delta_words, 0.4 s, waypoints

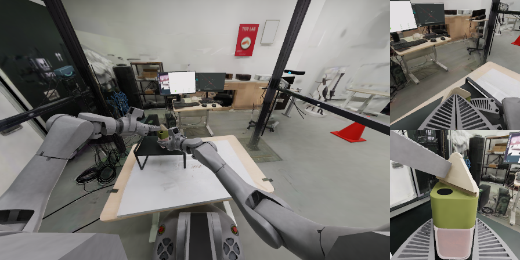R -212 477 610, -66 37 66, 71 0 71, 72. L -223 374 596, 46 50 74, 85 0 -52, 0. Base. Camera 674, 0 55 84, 100 0 0

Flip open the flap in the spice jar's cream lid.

R right 10 up 4 near 15 tipnear 1 tipleft 1 open 30 L left 24 up 18 near 27 tipaway 0
